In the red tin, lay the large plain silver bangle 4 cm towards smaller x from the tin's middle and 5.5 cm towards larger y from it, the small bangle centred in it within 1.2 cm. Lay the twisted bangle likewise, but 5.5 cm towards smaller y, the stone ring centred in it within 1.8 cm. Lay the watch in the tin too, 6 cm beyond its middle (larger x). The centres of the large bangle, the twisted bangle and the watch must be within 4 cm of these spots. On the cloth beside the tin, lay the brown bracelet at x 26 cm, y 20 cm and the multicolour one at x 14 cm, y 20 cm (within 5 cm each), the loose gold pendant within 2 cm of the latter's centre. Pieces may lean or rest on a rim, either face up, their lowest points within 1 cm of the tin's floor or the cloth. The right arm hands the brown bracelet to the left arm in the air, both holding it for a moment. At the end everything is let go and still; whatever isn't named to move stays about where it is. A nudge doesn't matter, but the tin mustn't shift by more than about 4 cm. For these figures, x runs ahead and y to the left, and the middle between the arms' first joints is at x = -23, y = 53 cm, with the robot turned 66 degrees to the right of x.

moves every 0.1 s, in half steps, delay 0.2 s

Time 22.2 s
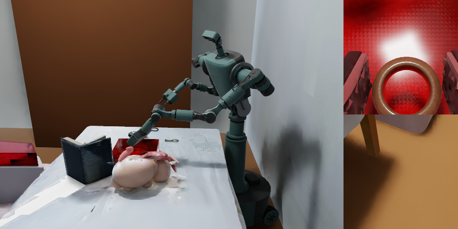C520 R478688817426563475466497594086e590672868 L435701656444576533551501586028e549643637

L500518500
L500514500
L500506500
hold
hold
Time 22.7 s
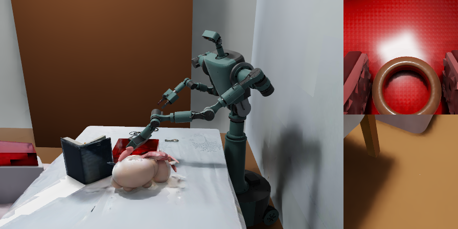C520 R478688817426563475466497594086e590672868 L435705656444576533551500586028e548641638

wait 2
L500498500500500500530
L500496500500500500530
L500486500500500500522
L500476500
L504448506495502496500
L507422515490504492500
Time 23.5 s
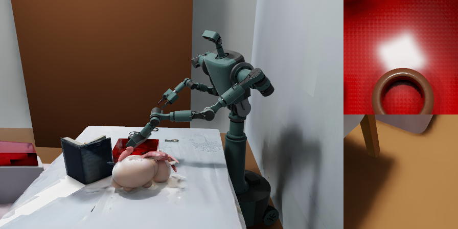C520 R478688817426563475466497594086e590672868 L434701657444576534552500586057e547640638

L521416537483506488500
L534414560476508483500
L544434581474510483500
L551454592474510483500
L552482596476510483500
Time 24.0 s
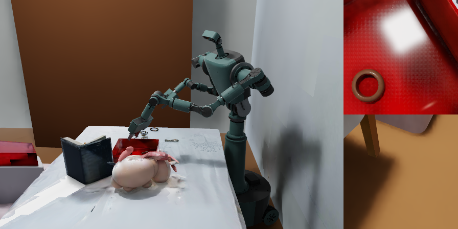C520 R478688817426563475466497594086e590672868 L442681668456587522556508582058e545637644

L550502593477510486500e495494581
L535522565486508491500e503508565
L519540538494504494500
L508538513
L502530505
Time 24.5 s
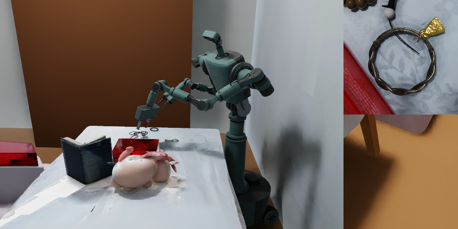C520 R478688817426563475466497594086e590672868 L453684688469594509564514576058e543635658

L500520500
L501512498e506512513
L500504500e506510513
hold
hold
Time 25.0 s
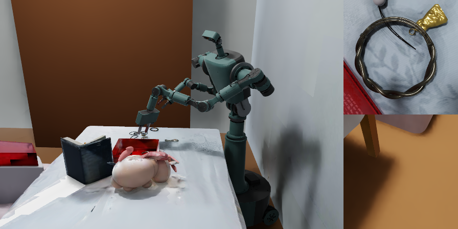C520 R478688817426563475466497594086e590672868 L453689688468594509563514576058e544637660

hold
L502512501500500500464
L503524503500500500464
L506544506500502500479
L508560509500502500495
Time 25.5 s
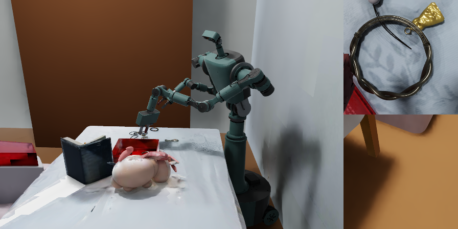C520 R478688817426563475466497594086e590672868 L453691688469595509563514576027e545638661

L506558506
L504548506
L501534503e507510515
L500524500e506508515
L500514500
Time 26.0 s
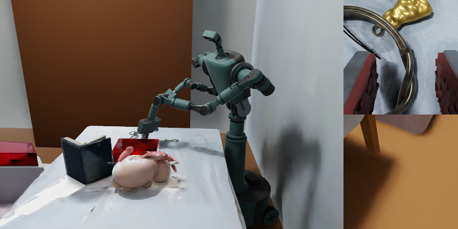C520 R478688817426563475466497594086e590672868 L454705689469595509564514576022e547642662

L500508500
L500504500
hold
hold
hold
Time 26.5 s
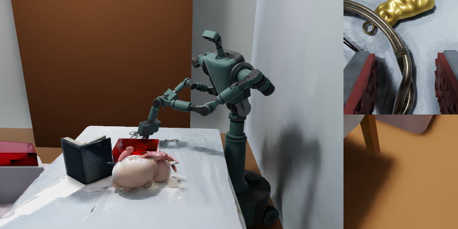C520 R478688817426563475466497594086e590672868 L454707690469595509564514576022e548643664

L500500500500502500478
L500500500500502500477
L500500500500500500493
L500500500500500500493
L500500500500500500493
L500484500
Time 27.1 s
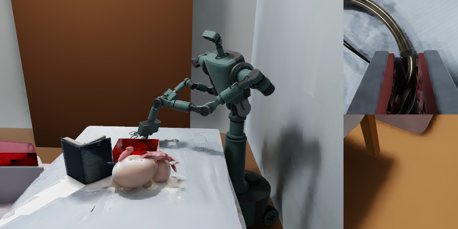C520 R478688817426563475466497594086e590672868 L454707690469595509564514575007e548643663

L500470500
L500444500501502503493
L499418502502506505493
L496402492504508506493
L493390483508510507493
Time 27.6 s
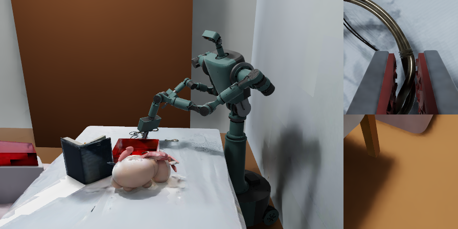C520 R478688817426563475466497594086e590672868 L455695691468594511566514574007e547642662

L480406453509510510493
L470428426509510510493e487476464
L462472407509512510493e492480455
L458510401509512510493
L466550414508508507493
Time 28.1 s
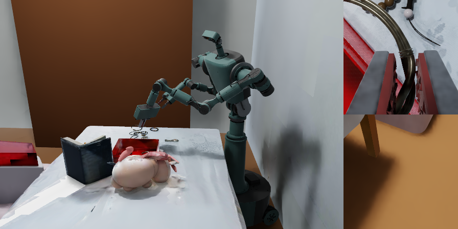C520 R478688817426563475466497594086e590672868 L448674677461589523573515567007e545638654

L474576434508506507493
L486572461507504504493
L493560483503504503493
L498544495
L501532498
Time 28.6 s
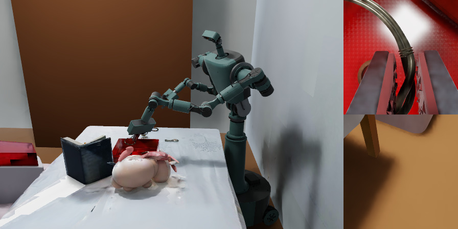C520 R478688817426563475466497594086e590672868 L442691660458586530576515563007e545637644

L500520500
L500512500
L500506500
hold
hold
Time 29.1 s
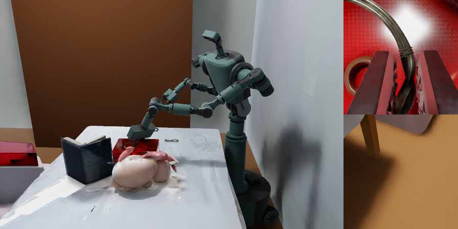C520 R478688817426563475466497594086e590672868 L442696661458586531576515563007e546638644

hold
L500514500
L499528502
L499532502
L499532502
L499520502
L499510502
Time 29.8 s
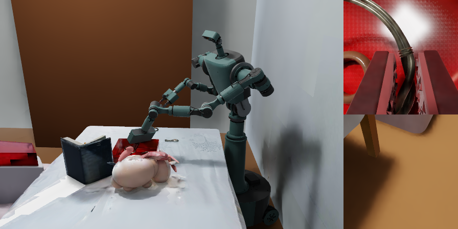C520 R478688817426563475466497594086e590672868 L442704661459586531576514563007e546638644

L499504502
L498500499
hold
hold
hold
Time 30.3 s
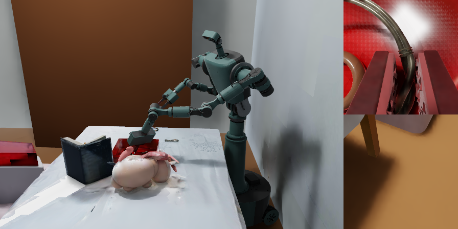C520 R478688817426563475466497594086e590672868 L442705661458586531576514563007e545637644

hold
L500498500501500498514
L500496500501500498510
L500482500e504508495
L502474501e506510494
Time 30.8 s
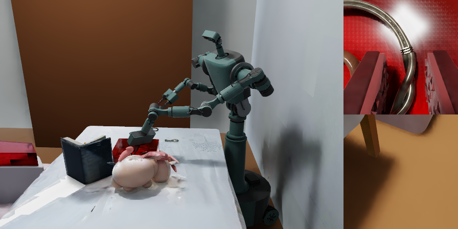C520 R478688817426563475466497594086e590672868 L442705661459586531576514563018e545638644

L513450506501492498500
L523426514501484498500
L549428530501476496500
L572430544503470492500
L585446555503466491500
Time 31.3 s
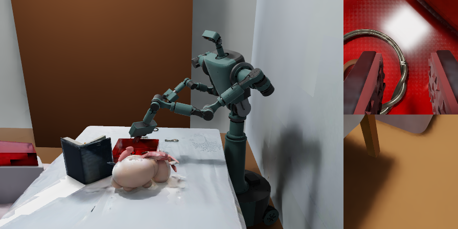C520 R478688817426563475466497594086e590672868 L447688664456586526568513572017e550645648

L590456558503462492500
L595466562503462492500
L594472564505462491500
L596480565505462491500
L598484565504464493500
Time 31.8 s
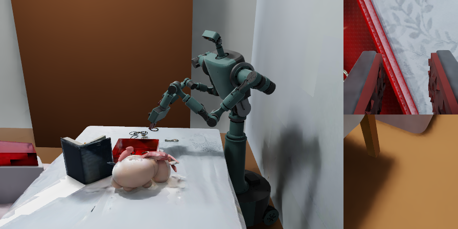C520 R478688817426563475466497594086e590672868 L472675679456589513538506592017e560659665

L596496565504468493500
L594506564504472495500
L569522547503482497500
L543536529503490497500
L519534513
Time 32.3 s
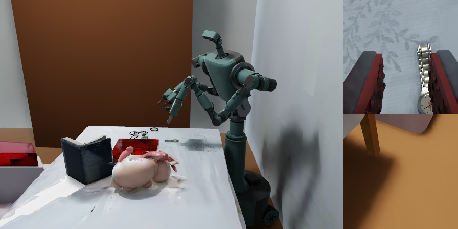C520 R478688817426563475466497594086e590672868 L496674696457590505511500599017e571665681

L505532504
L499524502
L500516500e511504510
L500508500e507500511
hold
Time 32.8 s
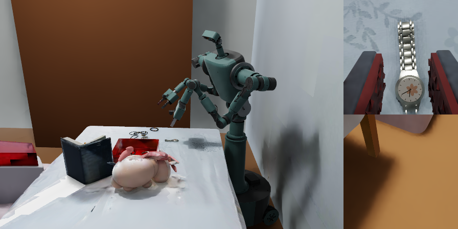C520 R478688817426563475466497594086e590672868 L498681696458590504508499600017e577669683

hold
hold
L495516502498500499516
L494530504498500499516
L492560506500496500505
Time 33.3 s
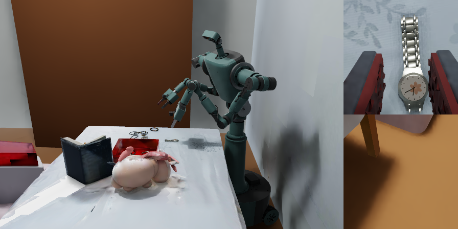C520 R478688817426563475466497594086e590672868 L498682697458590504508500600028e580671683

L489586507500492500500
L494584506
L494572504498498499500
L497552501e523508506
L500536500e518506508
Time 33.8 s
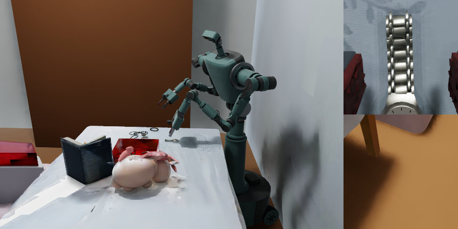C520 R478688817426563475466497594086e590672868 L495701699457590502504500600033e586674681

L502526501
L500514500
L500506500
hold
hold
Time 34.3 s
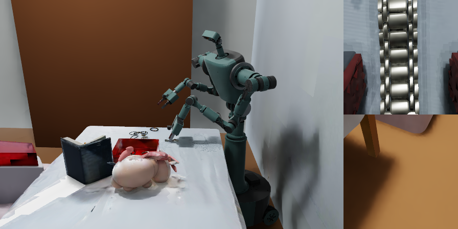C520 R478688817426563475466497594086e590672868 L495706699457590501503500600033e589676682

hold
L500500500500500500466
L500500500500500500467
L500500500500500500477
L500500500500500500478
L500500500500500500478
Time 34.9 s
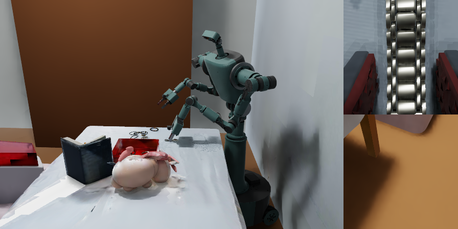C520 R478688817426563475466497594086e590672868 L495707699457590501503500600023e588675682

L500484500
L500466500
L486442485500494500490
L472422469499488502490
L452424443501484504490
L434436422501480503490
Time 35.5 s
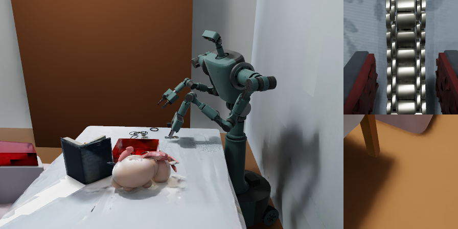C520 R478688817426563475466497594086e590672868 L493696695458591499499501600023e582672682

L426450413499476502490
L421460409499474504490
L421474405499472504490
L421482403499472504490
L421490403498472506490
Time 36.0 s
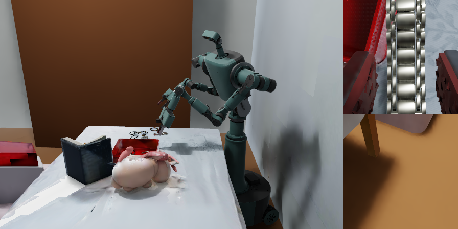C520 R478688817426563475466497594086e590672868 L474685672457590489476500597023e566661677

L419496403498472506490
L421508405499474504490
L422516406499476504490
L427534410499478504490
L432550415497480501490
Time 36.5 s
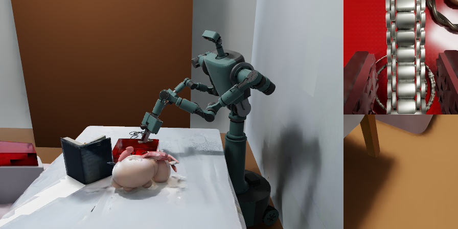C520 R478688817426563475466497594086e590672868 L453687647459588478452500588023e552649665

L457556445497486501490
L478556471499492502490
L489546488
L499534497
L498520499
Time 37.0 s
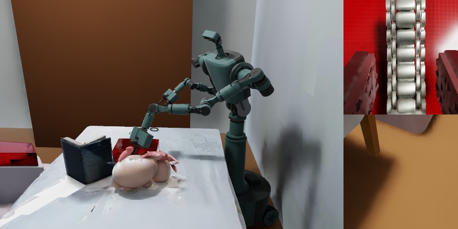C520 R478688817426563475466497594086e590672868 L443703633462588472441500581023e545637655

L501514498
L500506500
hold
hold
hold
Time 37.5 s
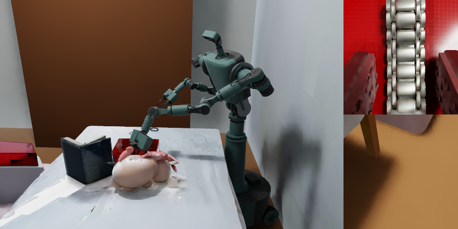C520 R478688817426563475466497594086e590672868 L442705634461588472442500581023e544636655

L500498500500500500519
L500494500500500500519
L500482500500500500512
L500470500
L504444520499522502500
L507420541497542501500
L516432569499558502500e528552505
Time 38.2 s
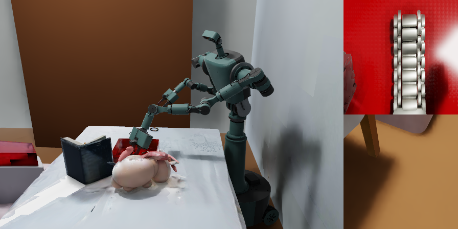C520 R478688817426563475466497594086e590672868 L442696634458587474448500585041e546639655

L520448596501570503500e529550502
L525470600501572503500
L524482597501574503500
L522490596501574503500
L521492594501574503500
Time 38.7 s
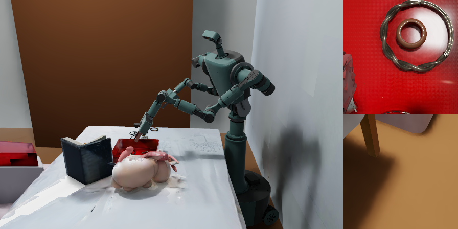C520 R478688817426563475466497594086e590672868 L447683659448585506511500599041e551649656

L522498596503574503500
L523502599503574503500
L525510606504572501500
L525514612504570501500
L521526587504552501500
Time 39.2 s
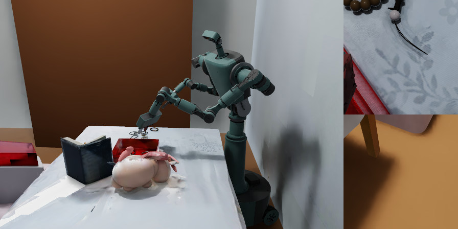C520 R478688817426563475466497594086e590672868 L454685686464584540574500567041e550648655

L514536564502536501500
L506536532500518500500
L500532506
L500524500
L500514500
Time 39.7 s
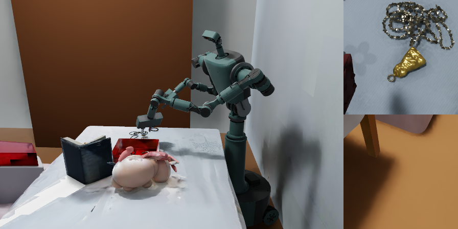C520 R478688817426563475466497594086e590672868 L457693700476583550590500543041e547641656

L500506500
hold
hold
hold
L498512506492486497500
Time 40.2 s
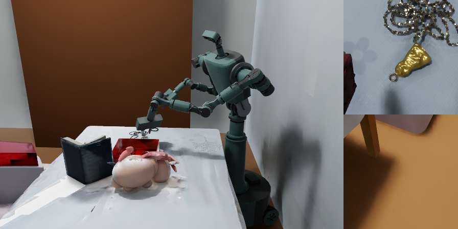C520 R478688817426563475466497594086e590672868 L457695700476583550591500542041e547641658

L496524511484470492500
L497538516479460487500
L495544515477452481500
L499538510485474488500
L496524505
L497516501
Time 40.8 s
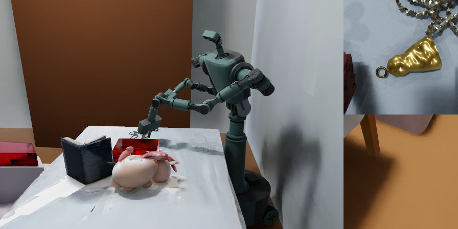C520 R478688817426563475466497594086e590672868 L456704704474592528572499570041e547640665

L500510500
hold
hold
hold
hold
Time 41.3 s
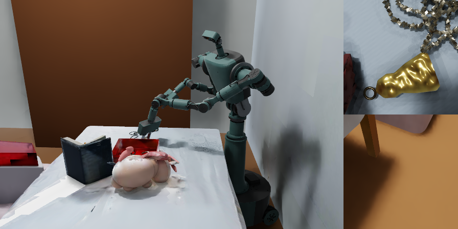C520 R478688817426563475466497594086e590672868 L456707704474593527572500570041e546639667

L503500497
L506500496
L503500497
hold
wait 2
L500500500500500500460
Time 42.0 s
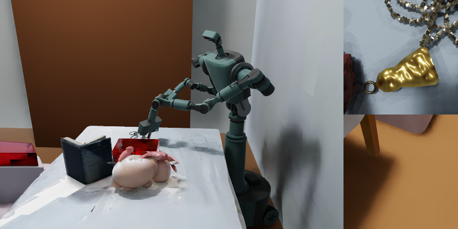C520 R478688817426563475466497594086e590672868 L456707704474593527572500570041e547640666

L500500500500500500460
L500500500500500500475
L500502500500500500490
hold
hold
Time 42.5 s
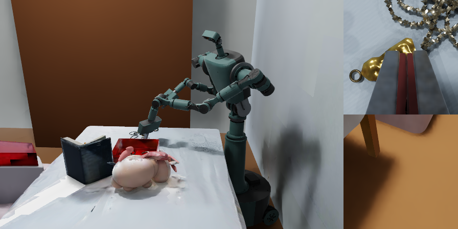C520 R478688817426563475466497594086e590672868 L456707704474592528572500570000e547640666

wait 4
L496488499500494500500
L492476499500488500500
L476484496501460503500
L458494492501434503500
L470508496501454503500
